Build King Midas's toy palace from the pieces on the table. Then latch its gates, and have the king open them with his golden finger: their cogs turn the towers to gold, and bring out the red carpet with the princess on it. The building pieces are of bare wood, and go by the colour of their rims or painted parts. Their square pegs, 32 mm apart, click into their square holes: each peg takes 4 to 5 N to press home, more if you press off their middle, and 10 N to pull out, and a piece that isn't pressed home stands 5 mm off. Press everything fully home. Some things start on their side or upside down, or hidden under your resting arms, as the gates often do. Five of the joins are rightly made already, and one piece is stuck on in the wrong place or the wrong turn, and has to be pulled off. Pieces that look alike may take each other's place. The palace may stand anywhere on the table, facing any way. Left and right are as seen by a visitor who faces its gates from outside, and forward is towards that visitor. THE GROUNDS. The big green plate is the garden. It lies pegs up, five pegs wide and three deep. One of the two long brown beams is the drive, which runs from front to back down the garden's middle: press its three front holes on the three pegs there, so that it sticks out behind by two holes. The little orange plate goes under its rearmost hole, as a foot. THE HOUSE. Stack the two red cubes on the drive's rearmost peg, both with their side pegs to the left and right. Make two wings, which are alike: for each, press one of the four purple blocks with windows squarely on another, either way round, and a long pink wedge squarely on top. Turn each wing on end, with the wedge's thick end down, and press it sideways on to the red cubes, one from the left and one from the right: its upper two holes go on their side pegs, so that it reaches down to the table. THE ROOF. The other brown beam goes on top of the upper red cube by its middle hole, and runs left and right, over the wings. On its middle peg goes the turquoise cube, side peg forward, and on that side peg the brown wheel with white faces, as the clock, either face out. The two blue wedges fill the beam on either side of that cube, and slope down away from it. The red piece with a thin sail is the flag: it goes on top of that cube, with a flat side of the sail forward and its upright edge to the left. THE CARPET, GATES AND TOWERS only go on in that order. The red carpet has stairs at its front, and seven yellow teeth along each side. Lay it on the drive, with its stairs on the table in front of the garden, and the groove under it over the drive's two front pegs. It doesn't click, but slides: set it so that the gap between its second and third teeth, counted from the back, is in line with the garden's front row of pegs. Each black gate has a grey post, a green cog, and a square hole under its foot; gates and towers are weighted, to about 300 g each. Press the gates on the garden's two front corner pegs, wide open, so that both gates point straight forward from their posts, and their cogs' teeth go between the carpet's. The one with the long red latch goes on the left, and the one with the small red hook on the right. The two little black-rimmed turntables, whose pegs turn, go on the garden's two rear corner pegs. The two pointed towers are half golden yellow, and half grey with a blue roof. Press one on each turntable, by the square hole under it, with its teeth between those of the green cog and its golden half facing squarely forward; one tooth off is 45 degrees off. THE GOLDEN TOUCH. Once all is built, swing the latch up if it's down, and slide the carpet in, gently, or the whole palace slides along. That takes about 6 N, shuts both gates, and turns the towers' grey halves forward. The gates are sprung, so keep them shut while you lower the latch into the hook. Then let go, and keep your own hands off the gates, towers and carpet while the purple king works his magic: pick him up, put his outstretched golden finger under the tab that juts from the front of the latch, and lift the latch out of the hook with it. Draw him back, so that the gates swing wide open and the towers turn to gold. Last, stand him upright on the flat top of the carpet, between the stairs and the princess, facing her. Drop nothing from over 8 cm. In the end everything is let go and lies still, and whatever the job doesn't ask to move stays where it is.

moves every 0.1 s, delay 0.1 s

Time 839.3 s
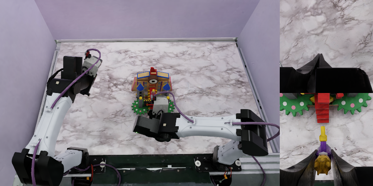C560 R521715338498574567600501501023 L447691370513575565589520459000

R499525511498497498490
R500527511498498498490
R501525508497498497490
R500524506497498498490
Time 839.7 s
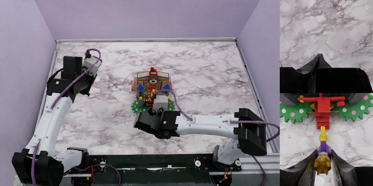C560 R521718342498573569600502501023 L447691370513575565589520459000

R500523505497498498490
R501524506496498498490
R501524506496498497490
R501525506496498497490
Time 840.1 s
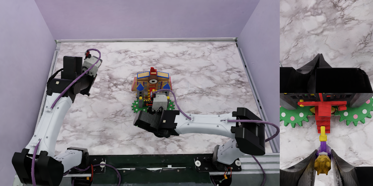C560 R521719344498572569600502501023 L447691370513575565589520459000

R501524504496498497490
R502523502496498498490
R502520500496498498490
R502519498495498498490
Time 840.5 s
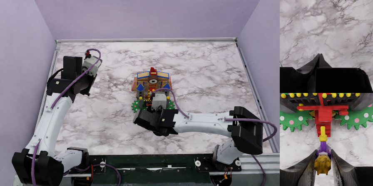C560 R520721346498572569600501502023 L447691370513575565589520459000

R502518498495498498490
R502518498495498498490
R502517498496499498490
R502517498496499498490
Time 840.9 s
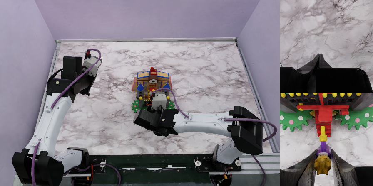C560 R520721346498572569600502502023 L447691370513575565589520459000

R502517498496499498490
R503517498496499498490
R502517498496499498490
R502517498496499498490
R502517498496499498490
R502517498496499498490
R503517498496499498490
R503516498496499498490
R502511499497499498490
R500506500
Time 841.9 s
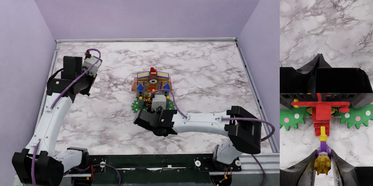C560 R521724345499574567600500502023 L447691370513575565589520459000

R500505500
R500504500
R500504500
R500504500
R500504500
R500504500
R500504500
R500503500
